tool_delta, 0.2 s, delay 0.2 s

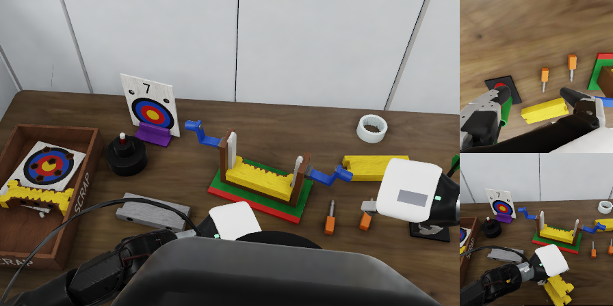R 280 639 350, 9 97 22, -92 0 39, 62, tips -5 98 187, -5 180 181, -14 122 115, -33 124 111, -52 128 109. L 20 736 314, 13 99 2, 93 -13 35, 45, tips 10 110 183, 8 174 178, 17 123 114, 36 124 110, 55 128 108. Camera 815, 0 79 61, 100 0 0

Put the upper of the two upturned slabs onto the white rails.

R500500500500500500505t500501500i500500500m500500500r500500500 L543544470494510485479i500500500m500500500
